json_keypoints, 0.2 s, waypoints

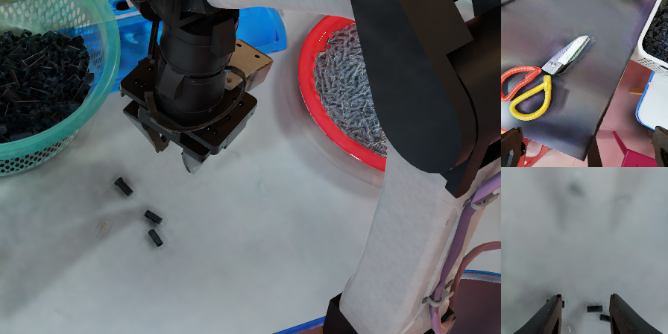R 272 -290 50, -1 1 -100, -99 -14 1, 32. L 270 271 312, 47 0 -88, 1 -100 1, 90. Camera -16 97 765, 27 -49 -83, -74 -66 15
{"right": {"points": [272.9, -291.1, 170.0, 297.5, -286.0, 49.8, 245.6, -293.1, 50.3]}, "left": {"points": [213.1, 271.6, 417.3, 270.7, 216.6, 312.1, 269.6, 326.2, 311.2]}}

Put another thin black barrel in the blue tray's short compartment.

{"right": {"points": [257.4, -255.4, 162.8, 284.2, -250.2, 42.9, 231.4, -259.9, 42.7]}, "left": {"points": [213.0, 271.6, 417.3, 270.6, 216.5, 312.1, 269.5, 326.1, 311.2]}}
